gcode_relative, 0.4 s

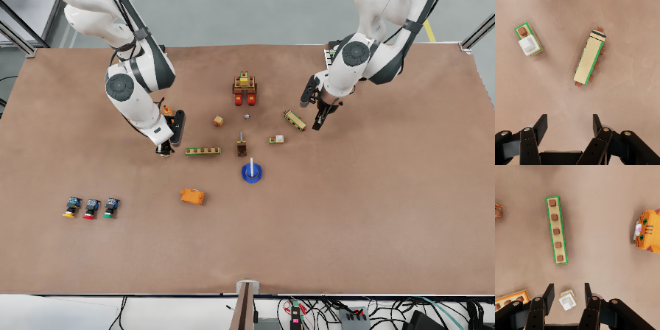R 462 -284 137, -1 3 -100, 100 -8 -1, 45. L 354 296 123, -1 0 -100, -90 43 1, 66. Camera 826 28 928, -33 -2 -94, 0 100 -2

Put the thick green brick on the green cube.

T1 G91 G1 X22.6 Y-32.5 Z29.9 A0.2 B0.1 C-3.3 S45.0
T2 G91 G1 X-27.4 Y-18.3 Z-18.9 A-0.2 B-0.2 C-9.5 S65.2
